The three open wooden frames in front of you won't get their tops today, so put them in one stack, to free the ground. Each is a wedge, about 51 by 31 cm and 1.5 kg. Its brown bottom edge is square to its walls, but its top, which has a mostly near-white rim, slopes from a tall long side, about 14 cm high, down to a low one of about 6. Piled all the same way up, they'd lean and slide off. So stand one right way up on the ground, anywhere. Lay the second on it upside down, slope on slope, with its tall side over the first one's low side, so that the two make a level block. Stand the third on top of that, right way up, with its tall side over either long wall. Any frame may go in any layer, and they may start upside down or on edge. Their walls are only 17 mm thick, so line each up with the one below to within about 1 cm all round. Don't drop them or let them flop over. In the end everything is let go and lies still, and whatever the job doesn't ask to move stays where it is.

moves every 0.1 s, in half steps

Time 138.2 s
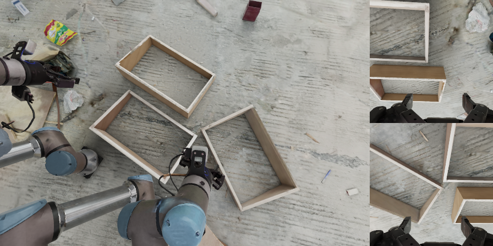C579 R518653247525588540417498555087 L387651327525588541415499553088

R506524517493500506466 L504524499493500506466
R510550537486500509466 L506546499486500509467
R517588564475500517466 L510580498475502517467
R522616585466500521490 L514606497466502521490
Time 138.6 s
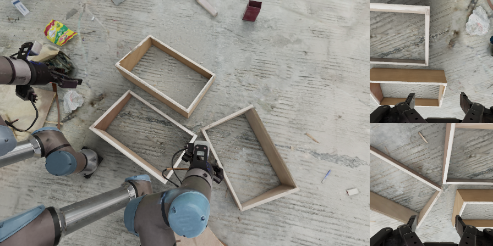C579 R519659250522591536417498555063 L388656327522591536415499553073

R528642603457500527483 L515632495457502527474
R530656616453500530500 L517650494449502531489
R510670596446500534500 L519664494446502534500
R488678572442500537500 L519672492444502536500
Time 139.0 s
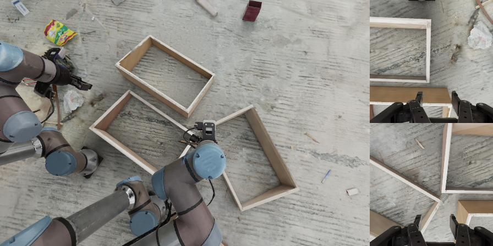C579 R522677262509598518417498556053 L390673327510598518416499554054

R448668513442500537500 L521674492442502537500
R414654461442500537500 L521676492443502539500
R389640419444500534500 L519676492443502539500
R373632390444500534500 L519674492443502539500
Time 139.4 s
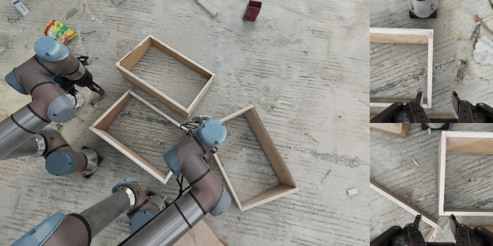C579 R514696261494600494417499556053 L393694326495600494417499555054

R364626377446500534500 L519672492442502537500
R360622370446500534500 L521670492442502537500
R367616372450500533500 L516658490450502533500
R373612379453500530500 L512646489455502528500
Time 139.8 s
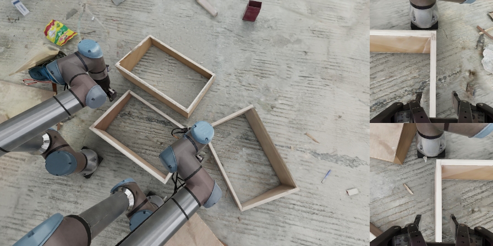C579 R498711246481594473418500557053 L395714325480594471417499556054

R395602397462500524500 L505624487466500521500
R415592414471500518500 L501606484475500516500
R443566440480500512500 L497574486484500512500
R464544463489500508500 L498548490489500506500
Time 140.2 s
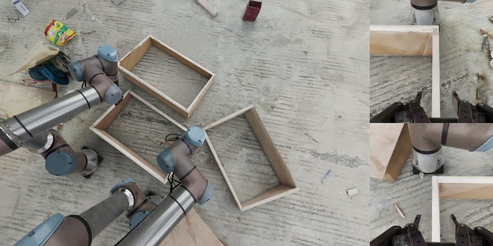C579 R487722235473588461418500557053 L396727323473588460418500557054

R481524479495500503500 L497526495495500503500
R490512490 L500514498
R495506495 L500506498
hold
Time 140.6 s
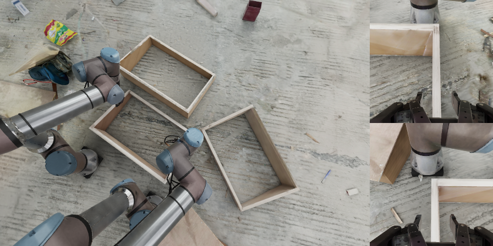C579 R485724233472587459418500557053 L396730323472587459418500557054

hold
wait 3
R496514493 L494516493
R493530485498500502500 L489530486
R485548477 L483550477
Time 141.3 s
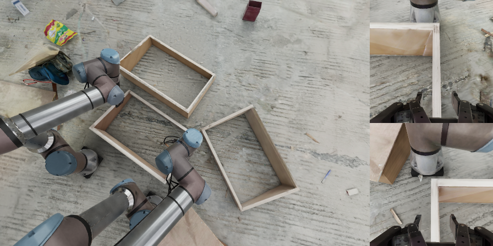C579 R484725233472587459418500557053 L395731322472587459418500557054

R481562469 L479562470
R479568468500500502492 L479568468500500502492
R479568468500500502492 L479568468500500502492
R482560471500500500482 L482560471500500502482
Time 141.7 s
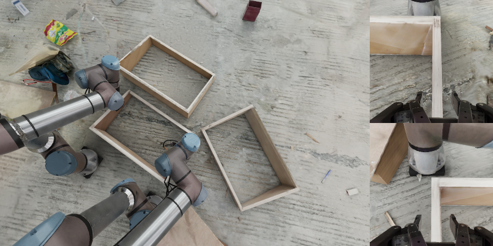C579 R482733229471587459418500557049 L392739318472587459417500556053

R483552475500500500482 L484550475500500500482
R488536484500500500482 L488534482500500500477
R492522489500500500482 L494520489500500500482
R497510495500500500486 L497510495500500500480
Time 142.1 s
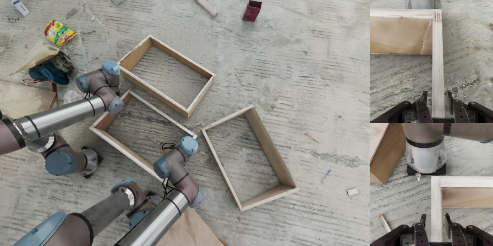C579 R480738227472587459418500557032 L391744316472587459417500556034

R500504498500500500486 L500504498500502500486
R500500500500500500488 L502500500500502500485
R502498502500500502489 L502498502500502500489
R502496502500500502477 L502496502500500500475
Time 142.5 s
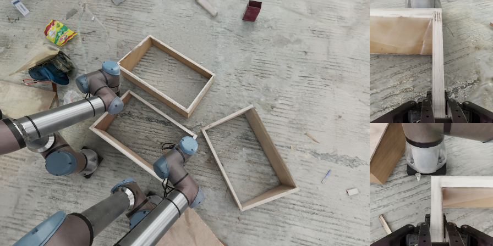C579 R480738227472587459418500557020 L391744316472587459418500557021

R502494502500500502478 L503494504500500500478
R502494502500498500481 L503494504500500500480
R502496502500498500481 L501496504500500500481
R502496502500498500481 L500496502500500500481
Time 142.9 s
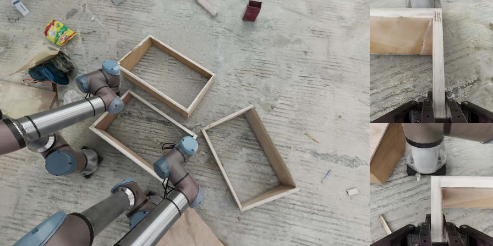C579 R480738227471586459418499557019 L391744316472586459418500557019

L500498502500500500481
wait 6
R500486500 L498484500
R500468500 L498466502
R494442501504502497490 L497436507505500497490
R490420502507504494490 L494410511509502494490
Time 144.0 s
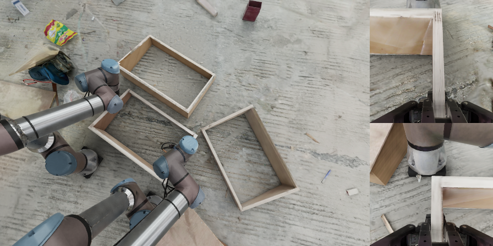C579 R480734227472587459417499556019 L391740316472587459418500557019

R475400507516506488490 L488382523518504488490
R464384512523506483490 L483360534525506484490
R451376518532508477490 L474344544532506479490
R444372524537510472490 L470332551537508474490
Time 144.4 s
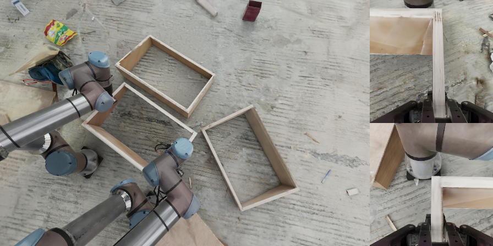C579 R477721228476591467418500558019 L390725320477592467419500558019

R434398528544510466490 L465352558544510468490
R429424531548512464490 L462372563548510464490
R426456536549512461490 L461402565549512461490
R424482536551512461490 L459426566551512461490
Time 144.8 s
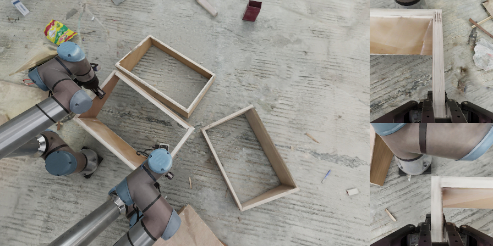C579 R469710232490598486421501561019 L385709327489598486421501562019

R425498540551512461490 L457442566551512459490
R427508542551512461490 L456450564553510458490
R428510546551512459490 L454456565553510458490
R428512548551512459490 L454458565552510456490
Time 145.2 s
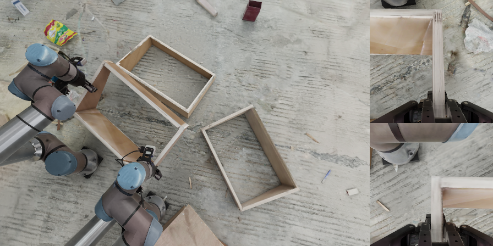C579 R460710237507600507424501565019 L380702335507600507424501566019

R431512549550512457490 L454460563550510457490
R431510549550512457490 L454460563550512455490
R433510551550512457490 L453460561550512455490
R433508551550512457490 L451462561550512455490
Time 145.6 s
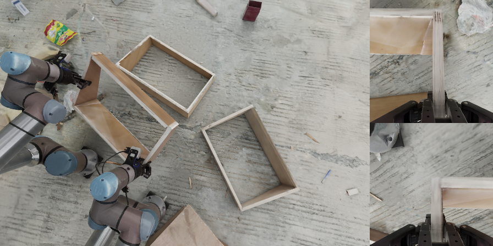C579 R452711243526593526427501569019 L375698343525593525428501569019

R433508553550512455490 L451462559550512455490
R434508555548512455490 L449464560549512453490
R436506554548512455490 L449466560547512453490
R436504556547512453490 L447466558547512453490
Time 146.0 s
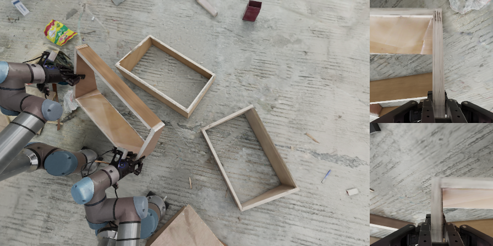C579 R445712250544580541431502572019 L369694350544580541431501573019

R438510556547512453490 L447476558547510451490
R438518556547512451490 L446486556547510451490
R449560547540510459490 L453534547540510459490
R457598538533508464490 L459578537534508466490
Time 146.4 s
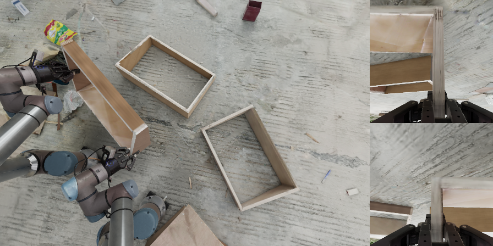C579 R438715257560561551435501576019 L363694357560561551434501576019

R471620527523504475490 L470606525524506477490
R481630514517502482490 L481620514515504483490
R491616506510502490490 L489608506510502490490
R496598501507502494490 L494592501507502492490
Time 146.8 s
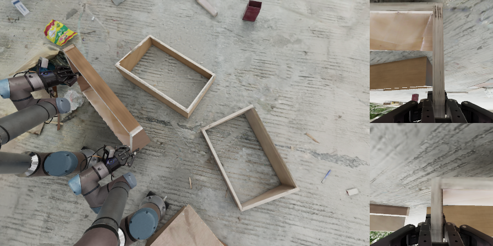C579 R435729260566552555436501577019 L360707360566552555436500577019

R500568498 L498564498505502495490
R502544498 L500540498
R502524498 L500522498
R504512497 L500510498
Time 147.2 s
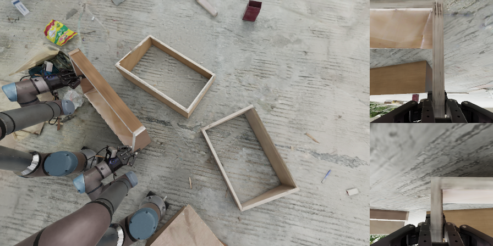C579 R434735261566550555436500577019 L360713360567550555436500577019

R504506497
R504504497
R503502495
R503502495
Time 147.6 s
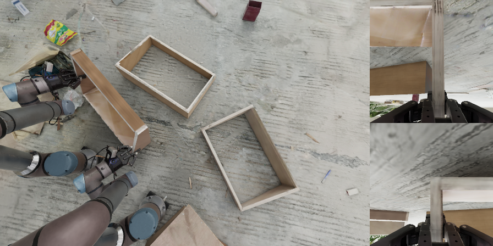C579 R434736261566550555436500577019 L360713360567550555436500577019

R503502495
R504502497
R508504500 L509500502
R515506503 L513502505
R522510506 L520506508
R524512505 L524510509
R519516504 L520512508
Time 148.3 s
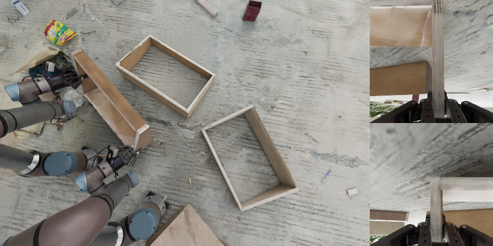C579 R436736261567550555436500577019 L362714361567550555436500577019

R515518501 L515514505
R506518499 L506514501
R499518494 L500514498
R494518493 L493512495
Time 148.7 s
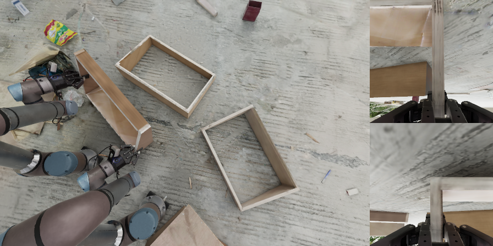C579 R437738262567550555436500577019 L363716361567550555436500577019

R492518489 L490512492
R490518490 L488512492
R490518490 L488512492
R490518490 L488512492
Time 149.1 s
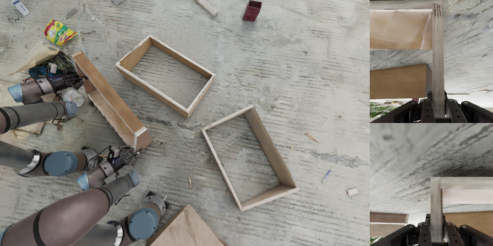C579 R436740261567550556436499577019 L361718361567550555436500577019

R490516490 L491510494
R494512491 L493508495
R496510493 L495504497
R499508494 L497504496
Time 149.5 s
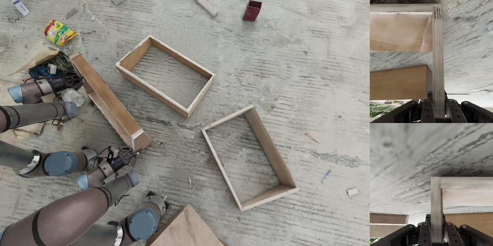C579 R435741261567550555436499577019 L360718360567550555437500577019

R499506496
R501506496
R501506496
R501506496
R501506496
R499508494 L495504495
R496510493 L490506492
R496512493 L488508490
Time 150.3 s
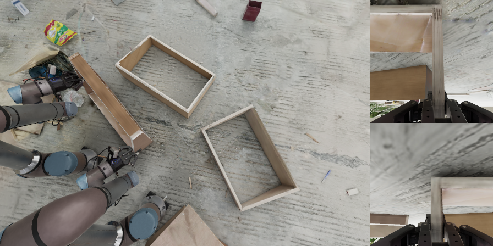C579 R434741260567550555436500577019 L360719360567550555437500577019

R496512493 L487508488
R496510493498500500535 L488506490498500500535
R496508493498500500535 L490506492498500500535
R499506494498500500535 L493504495498500500535
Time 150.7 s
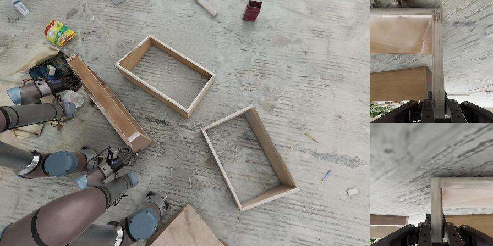C579 R434742260567550555436500577024 L358719359567550555437500577020

R499504494498500500535 L495502495500498500535
R479488480500500500523 L480486482500500500533
R459472462500500500507 L462470465500500500517
R450444437493500508500 L437456462493500508500
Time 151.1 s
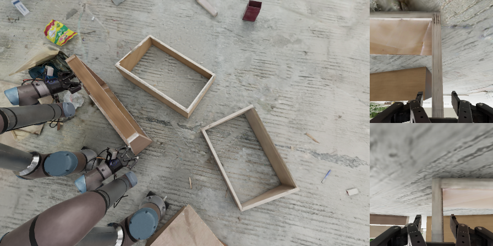C579 R432741258567550555436501577054 L356718357567550555436500577054

R448420419489500515500 L415448465487500515500
R476396405477500527500 L411456496476500530500
R503382395467500539500 L411464525466500542500
R536370388457500550500 L416476558456500552500
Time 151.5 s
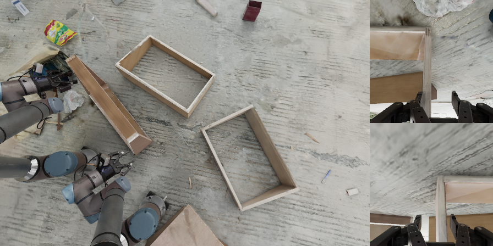C579 R427729248561561551436501577053 L345713356561561551436500577054

R559364383451500559500 L421484580449500560500
R576366392446500564500 L433488592446502564500
R585370400445500569500 L441490598444502567500
R589384428447498568500 L460490594446502566500
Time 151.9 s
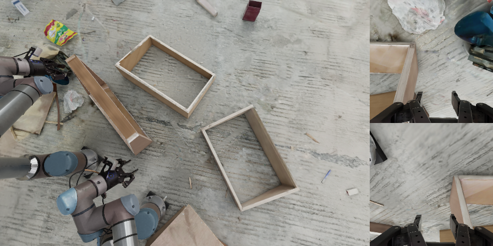C579 R437713236543584533437503577053 L336712367542584535436501577054

R592398452451498567500 L478492590448502564500
R607420504451498569500 L513490589446500566500
R623438552450500572500 L543488589443500567500
R638454592446500575500 L571484587441500571500
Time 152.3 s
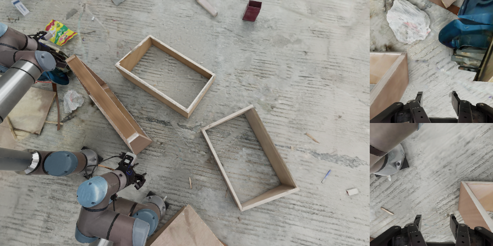C579 R449703234518598511435503576053 L336711378517598513436501576054

R651466618445502577500 L590482588440500574500
R648484631441502578500 L601482573438502576500
R639498637439502580500 L609482561438502576500
R585542633437502581500 L613484521438502576500
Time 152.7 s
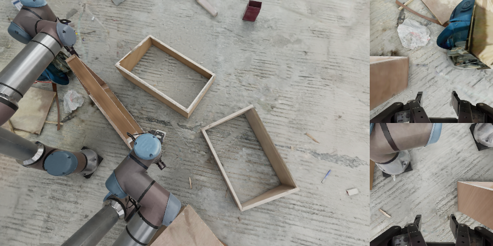C579 R466700249486598486435502576053 L347709388486598487435501576054

R533580630437500581500 L614486487438502576500
R479616625437500579500 L615486454438502576500
R441640621436500577500 L614488431438502576500
R421648610439500572500 L608490420440502574500
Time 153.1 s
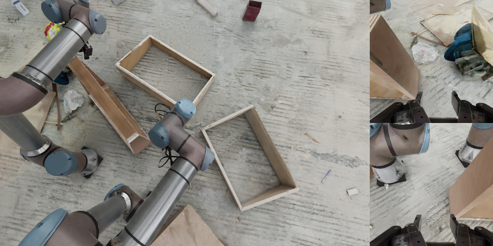C579 R466711264456581462434500576053 L361708384458583463435501576054

R411648600443502567500 L601492418443502571500
R413632571452502555500 L575500419453502559500
R418614548462502545500 L551510422461500549500
R438582527476500530500 L531512442474500534500
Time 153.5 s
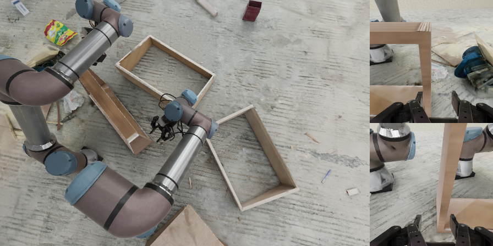C579 R456727274439559447435500576053 L370708374439560448435500576054

R460552512485500517500 L517510462484500522500
R477530507492500510500 L510508478490500512500
R488516502 L506504489495500507500
R494510501 L505504493
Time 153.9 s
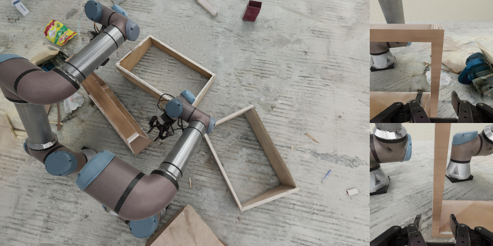C579 R452731275436553445435500576053 L371708371435553445435500576054

R496506501 L505504497
R498504500 L504502499
hold
hold
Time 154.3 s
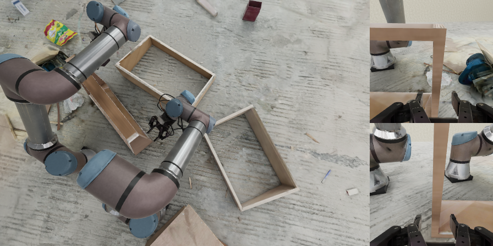C579 R452732275435552445435500576053 L372709370435552445435500576054

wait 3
R488510490500502498500 L485512489500502498500
R473522479 L473526479
R459534468 L458538464
R446542458 L444544455
R441546453502502498492 L438548450502500498492
